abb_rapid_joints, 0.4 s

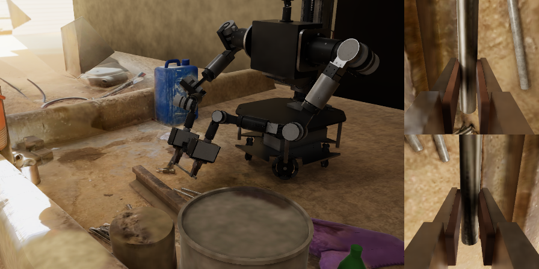R joints 146 -95 -143 -56 24 78 -45, 661 -88 142, 42 6 -91, 91 2 42, 10. L joints -116 -105 152 -67 5 78 26, 657 75 142, 43 -5 -90, -90 -2 -43, 10. Torso joints 66. Base. Camera 1504 1504 944, -50 -80 -34, -85 53 0
T_ROB_R: MoveAbsJ [145.8,-95.1,-143.0,-56.4,24.1,78.0,-45.2], vmax, fine, tool0;
T_ROB_R: g_MoveTo 10.4;
T_ROB_L: MoveAbsJ [-115.9,-104.7,151.8,-67.1,5.1,78.0,25.5], vmax, fine, tool0;
T_ROB_L: g_MoveTo 10.4;
Set_torso [66.3];
Set_base [0.0,0.0,0.0];

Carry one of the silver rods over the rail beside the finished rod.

T_ROB_R: g_MoveTo 0.0;
T_ROB_L: g_MoveTo 0.0;
Set_base [18.8,-3.6,0.0];
